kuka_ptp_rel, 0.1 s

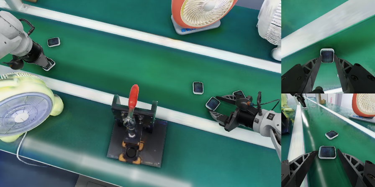R joints -64 -42 45 -69 28 0 49, 470 -170 13, 34 74 -58, 91 -42 0, 63. L joints 6 -33 39 -53 105 -31 35, 462 480 14, 19 -9 -98, 42 91 -1, 37. Camera 113 7 823, 37 10 -92, 27 -96 0

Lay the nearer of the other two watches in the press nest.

R: PTP_REL {A1 -0.35, A2 1.67, A3 0.48, A4 -2.41, A5 0.91, A6 1.26, A7 0.04}
R: GRIP(64.4)
L: PTP_REL {A1 -1.88, A2 1.12, A3 0.05, A4 -1.93, A5 0.92, A6 -1.36, A7 -0.01}
L: GRIP(24.7)
